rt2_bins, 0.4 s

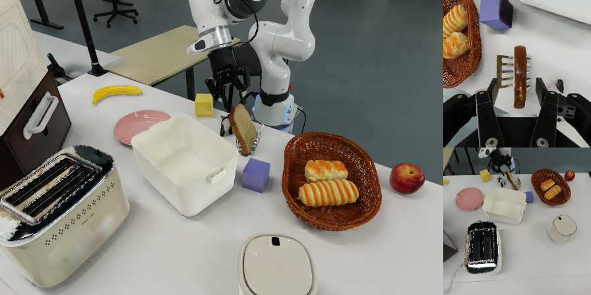R 354 39 140, 17 50 -85, 27 -85 -44, 56. Camera 1011 460 626, -62 -44 -65, -58 81 0

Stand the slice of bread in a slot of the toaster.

0 126 133 117 128 128 128 95
